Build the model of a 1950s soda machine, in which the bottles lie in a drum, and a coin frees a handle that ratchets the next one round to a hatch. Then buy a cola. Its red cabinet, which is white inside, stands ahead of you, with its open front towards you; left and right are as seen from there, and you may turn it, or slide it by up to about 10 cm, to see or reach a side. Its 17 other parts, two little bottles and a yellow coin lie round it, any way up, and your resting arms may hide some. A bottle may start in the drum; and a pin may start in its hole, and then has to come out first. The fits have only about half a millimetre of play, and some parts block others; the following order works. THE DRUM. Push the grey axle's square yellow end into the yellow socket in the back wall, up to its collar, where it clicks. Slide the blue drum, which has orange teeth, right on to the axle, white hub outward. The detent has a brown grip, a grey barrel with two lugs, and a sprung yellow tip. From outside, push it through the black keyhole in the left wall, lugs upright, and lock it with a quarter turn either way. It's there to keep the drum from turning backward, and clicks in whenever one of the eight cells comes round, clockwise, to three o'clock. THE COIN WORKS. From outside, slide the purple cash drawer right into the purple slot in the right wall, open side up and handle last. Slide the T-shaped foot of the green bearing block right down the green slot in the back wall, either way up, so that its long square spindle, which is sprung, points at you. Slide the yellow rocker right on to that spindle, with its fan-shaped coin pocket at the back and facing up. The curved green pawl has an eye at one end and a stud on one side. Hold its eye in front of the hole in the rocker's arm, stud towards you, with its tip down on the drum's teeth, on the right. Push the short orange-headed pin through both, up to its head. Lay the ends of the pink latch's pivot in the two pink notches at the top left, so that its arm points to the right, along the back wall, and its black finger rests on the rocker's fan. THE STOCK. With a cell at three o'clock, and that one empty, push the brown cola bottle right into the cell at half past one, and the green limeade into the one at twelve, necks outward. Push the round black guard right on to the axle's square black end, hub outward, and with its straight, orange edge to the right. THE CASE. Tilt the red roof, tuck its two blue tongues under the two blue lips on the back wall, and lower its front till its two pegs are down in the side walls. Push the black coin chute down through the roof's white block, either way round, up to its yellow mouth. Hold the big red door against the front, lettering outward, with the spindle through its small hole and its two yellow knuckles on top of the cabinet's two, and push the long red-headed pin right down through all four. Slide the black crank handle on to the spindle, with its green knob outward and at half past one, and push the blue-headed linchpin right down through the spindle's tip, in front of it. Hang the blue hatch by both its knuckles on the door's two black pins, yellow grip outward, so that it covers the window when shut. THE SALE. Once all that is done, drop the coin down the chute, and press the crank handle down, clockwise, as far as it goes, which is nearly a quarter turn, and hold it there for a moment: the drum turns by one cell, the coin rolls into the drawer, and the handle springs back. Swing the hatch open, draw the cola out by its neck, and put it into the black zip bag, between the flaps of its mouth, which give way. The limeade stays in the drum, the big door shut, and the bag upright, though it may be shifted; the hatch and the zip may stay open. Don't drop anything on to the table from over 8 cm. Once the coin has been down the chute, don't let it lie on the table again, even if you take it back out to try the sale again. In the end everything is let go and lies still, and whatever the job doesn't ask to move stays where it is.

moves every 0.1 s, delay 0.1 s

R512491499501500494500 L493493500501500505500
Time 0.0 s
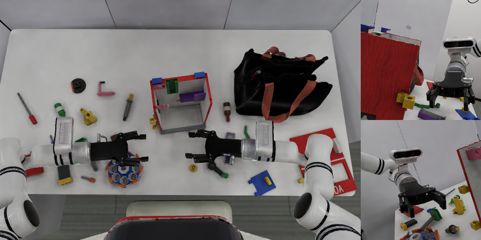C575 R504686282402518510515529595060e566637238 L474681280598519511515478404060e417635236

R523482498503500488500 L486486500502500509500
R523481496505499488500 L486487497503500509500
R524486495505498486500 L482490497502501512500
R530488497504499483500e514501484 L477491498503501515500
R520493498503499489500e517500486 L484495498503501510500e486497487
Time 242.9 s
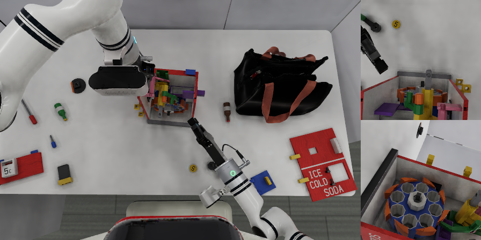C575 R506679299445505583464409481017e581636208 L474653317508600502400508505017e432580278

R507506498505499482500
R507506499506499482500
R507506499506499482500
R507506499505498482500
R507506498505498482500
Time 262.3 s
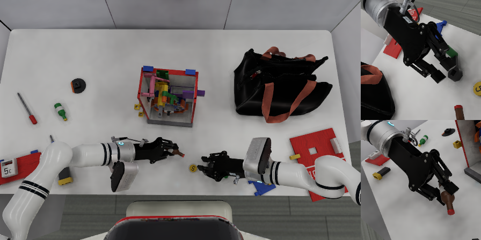C575 R514700271419557516541535584025e605608238 L493700281581557514459572444021e411636223

L501499502
hold
hold
hold
hold
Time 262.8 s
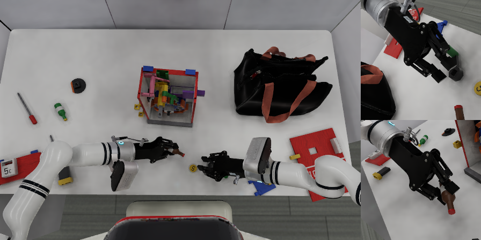C575 R514700271419557516541535584025e605609238 L494700282581557514459572444021e411636223

hold
R488497507
R478495513
R477493512
R481497509500500500500
R484500507
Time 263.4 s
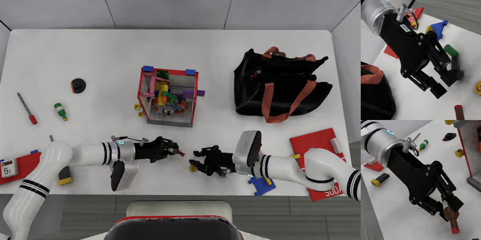C575 R507698275419557516542535584025e602610242 L494700282581557514459572444021e411636223

R485500506
R488501504e495507501
R492501503e496506499
R495503502
R495504502
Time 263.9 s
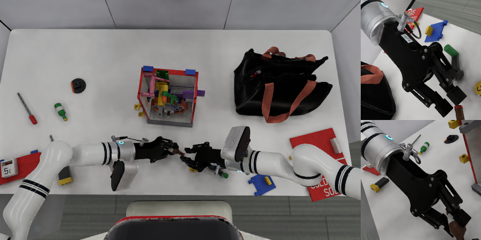C575 R501698277419557516541535584025e599612244 L494700282581557514459572444021e411636223

R495504502
R494504502
R495505502
R497503501
R499501500500501499475
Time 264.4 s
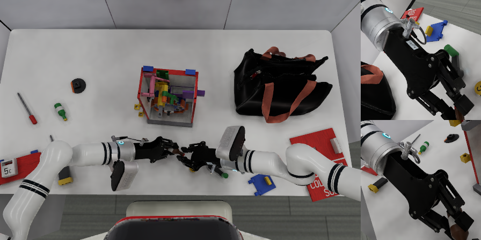C575 R498700278419557516542535584025e597614245 L494700282581557514459572444021e411636223

R500501500500500499475
R500500499500500500486
R500500500500500500491e500502497
R500500500500500500491
R500501500500500500491
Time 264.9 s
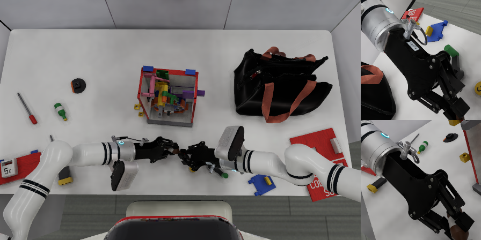C575 R498700278420557517542535584010e597614245 L494700282581557514459572444021e411636223

hold
hold
hold
hold
L500500500500500500514
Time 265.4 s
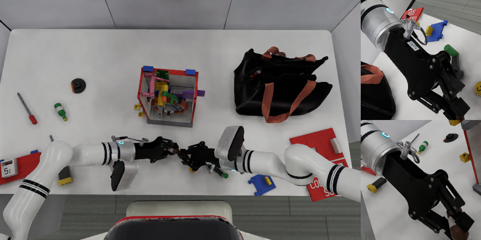C575 R498700278420557517542535584010e597615245 L494700282581557514459572444021e411636223

L500500500500500500512
L500500500500500500510
hold
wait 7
L487493500502497500500
L473486501503494500500
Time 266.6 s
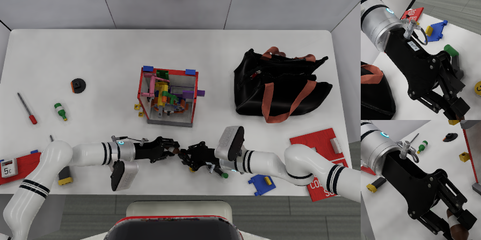C575 R498700278420557517542535583010e597615244 L493699282581556514459573445032e410635222

L469489501502493500500
R499499504497507502491 L480497503503491500500
R498497508495514505491 L488502506505488499500
R498496509493517506491 L491506509507485499500
R498496508493517507491 L492509511508484499500
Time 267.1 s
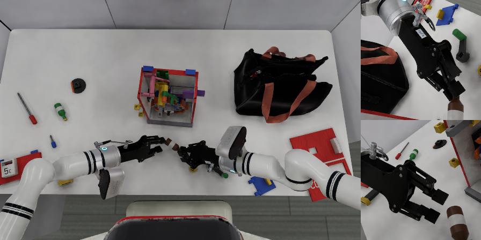C575 R498699280420555524551541576010e598618240 L483696285578554532469578446032e409635209

R497495509493516507491 L493509511508483498500
R497496508493516508491 L493508511507482497500
R497495509493516508491 L493507512507482497500
R498497508493516508491 L494507513507482497500e532502480
R497496509494516510491 L494507513507482496500e534502485
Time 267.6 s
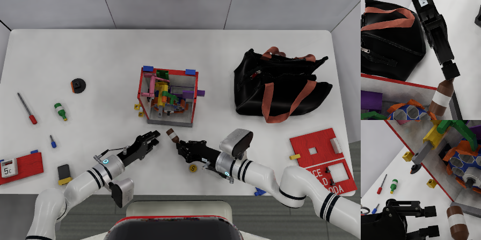C575 R497697285422548541563556554010e596625227 L480699292565545561484587453032e423637195

R497496509494516510491 L494507512507482495500
R497496508493515510491 L495505510505486495500
R498496509494515511491 L499501506503491496500
R498496509494515512491 L500500503501496498500
R498496508494515512491
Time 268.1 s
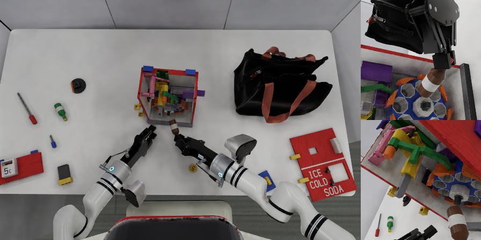C575 R496695290428540557563572529010e588632213 L477702296552535578497592461032e435638192

R497495509495514512491 Le488499500
R497495509495514513491 Le486499500
R498498505497508508491 L498501499
R498498505498507507491
R499497506497508508491
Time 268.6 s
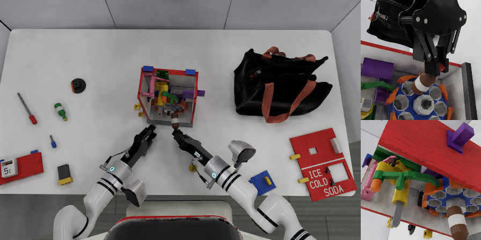C575 R495693294434532567553584512010e579636204 L477702297551534579499592461032e433638192

R498497506497508509491
R498497506498508509491 Le487499502
R499498506497508509491 Le486499502
R498497506497508509491
R499497504498505506491
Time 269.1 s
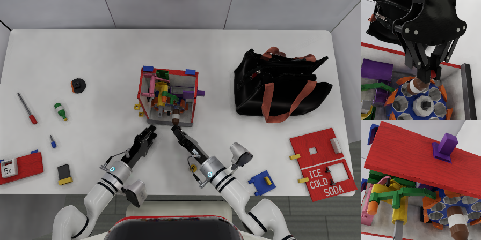C575 R494692297440526575540592500010e571638200 L477702296552535578499592460032e430638192

R499499501499502502491
hold
hold
hold
hold
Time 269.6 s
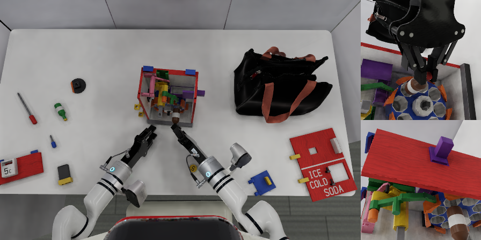C575 R494691298441525577536593498010e569639199 L477702296552535578498592460032e429638192

hold
hold
R502500502
R503499504500499500491
R502499506
R501500507
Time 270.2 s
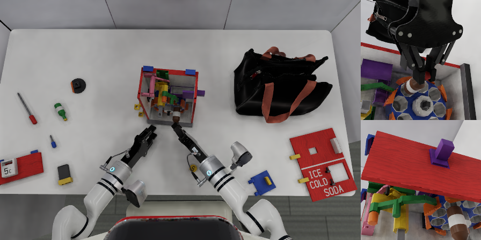C575 R494691298441525577536593498010e569639200 L477702296552535578499592460032e429638192

R500501504
R501502502
R500501502
R500501503
R500501503
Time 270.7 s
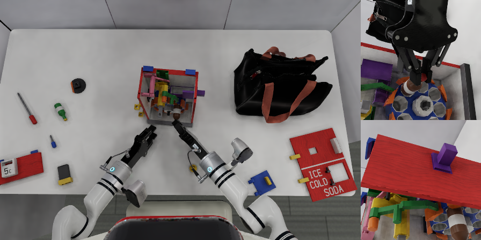C575 R495691301441524577537593499010e570639202 L477702296552535578499592460032e429638192

R501500505499500500509
R501500506
R501500505
R500501502
hold
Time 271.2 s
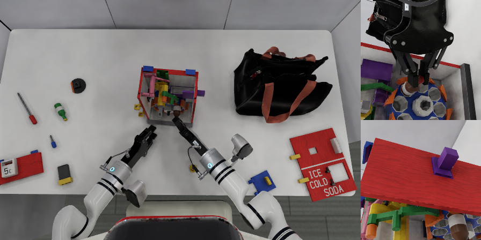C575 R495691303441525576537593498010e570639204 L477702296552535578499592460032e429638192

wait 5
R501500503
R501500506
R500499507
R500500506
R500500506
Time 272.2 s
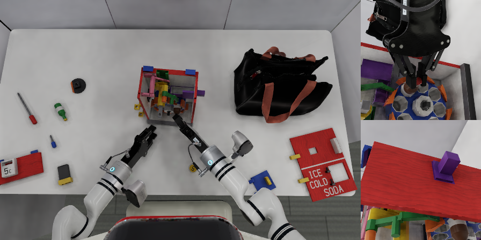C575 R495691305441525576537593498011e570640206 L477702296552535578499592460032e429638192

R501500507
R501500507
R501500507
R500500506
R500500505
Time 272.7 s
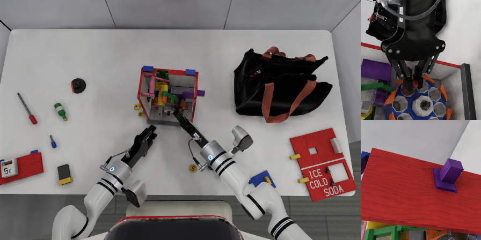C575 R495691308441525576537593498011e571640209 L477702296552535578499592460032e429638192

R500500504
R500500503
R500500502
hold
hold
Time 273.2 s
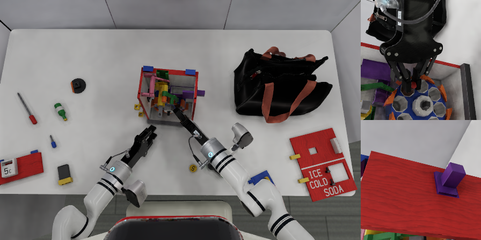C575 R495691310441525576537593498010e571640210 L477702296552535578499592460032e429638192

hold
hold
R500500500500500500514
R500500500500500500514
R500500500500500500510
hold
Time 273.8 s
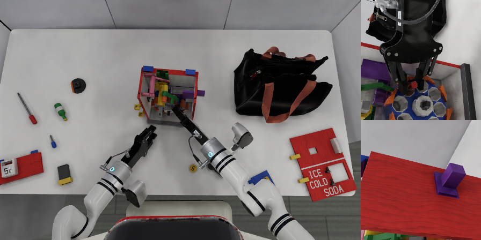C575 R495691310441525576537593498022e571640210 L477702296552535578499592460032e429638192

hold
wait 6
R504499495 L492500500496494497500
R508497490 L483501499492488493500
R511497487 L478502498491485492500
R511497487 L478503497491485492500
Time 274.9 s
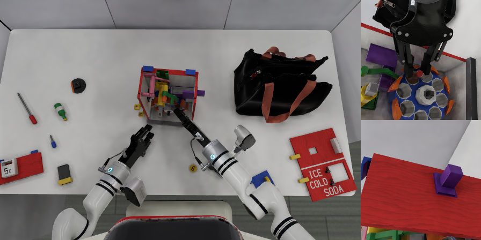C575 R497690308441525576536593498023e573639208 L473702297546537581509589455032e430637189

R515501482502497501500 L479502497492485491500
R519505477503495503500 L478502497492485491500
R519509481502495501500 L479502498492484491500e504495490
R513506488502496501500 L480501498493484491500
R505501495502498501500 L478503497493484490500
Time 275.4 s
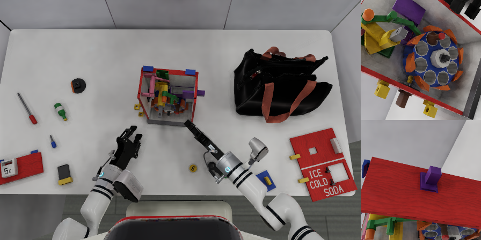C575 R505691299436521574534594502023e579636206 L463702296529542586535579449032e433634184

R502501498 L478503498494484490500
L480501499495483490496
L479501499495483490500
L478501498496483490500
L477502498497483491500
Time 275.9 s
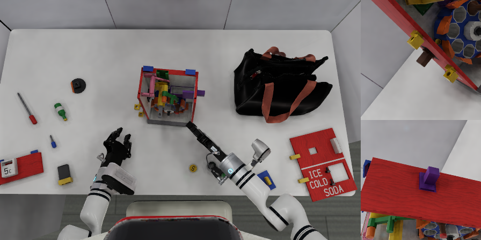C575 R506692299435520573533594503023e580636207 L453703295513547587562565456029e439632180

L478501498497482490500
L477500498498484488500
L488501499499488493500
L487502499500489495500
L492502499499489494500
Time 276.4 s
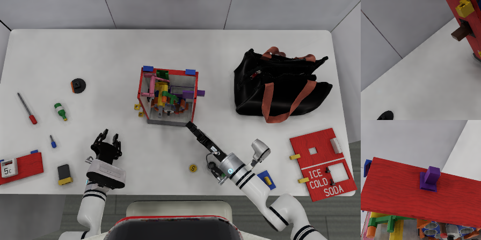C575 R505692298435520573533594504023e580636207 L443703294500549587578555470029e443631179

L487501499498485493500
L484500500499481489500
L476501499499477487500
L474504497499476485500
L475505496500477486500
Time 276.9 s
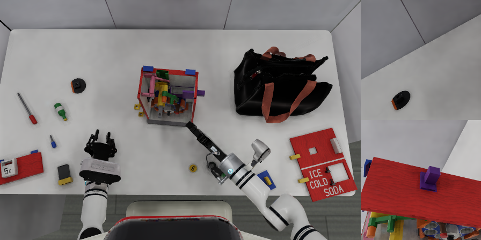C575 R505692298435520573533594504023e580636207 L436702294485550586589545490029e442632180

L478502498502481490500
L481501499503484491500
L480501499503484491500
L480501499503483492500e490506511
L481500499504484492500e489507513
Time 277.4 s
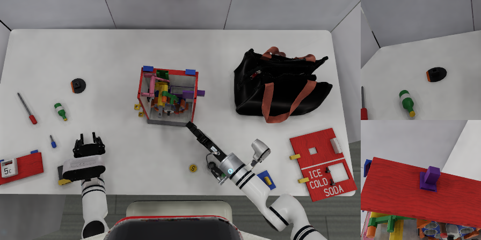C575 R505692298435520573533594504023e580636207 L425703293467551580594526522029e440634183

Re503499504 L483500500504486494500
Re504499504 L487500499503490496500
L491500500503492496500
L489500499502492497500e490504509
L490500499502493497500e488504510
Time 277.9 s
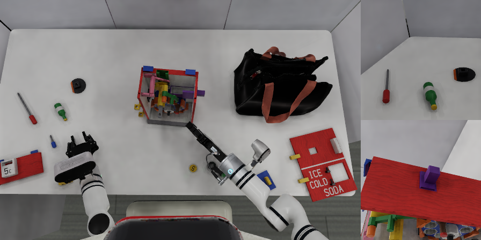C575 R505692298435520573533594504023e581636207 L418703293456550575589515543029e437636187

L493500500502495498500
L493501499501495498500
L495501500501496498500e490503509
L495500500502495498500e486503511
L494499500502496499500
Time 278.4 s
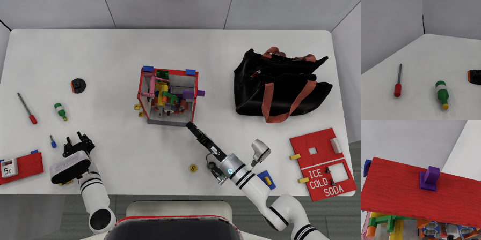C575 R505692298435520573533594503023e581636208 L415704292451550572585509551029e433638191

L495500500501497499500
L497501499
L498500499e493501506
Le493501505
hold
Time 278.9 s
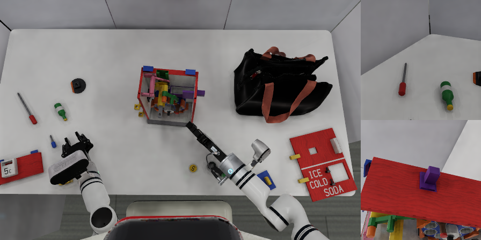C575 R505692298435520573533594503023e581636208 L413704292450550571584508554029e431638193

hold
hold
hold
hold
hold
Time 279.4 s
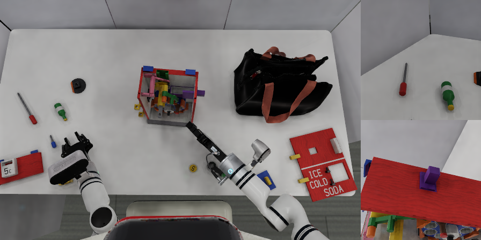C575 R505692298435520573533594503023e581636208 L413704292449550570583508554029e430638194

hold
L493506513
L486511525
L484512529
L493508521e482502527
L493507518e480501527
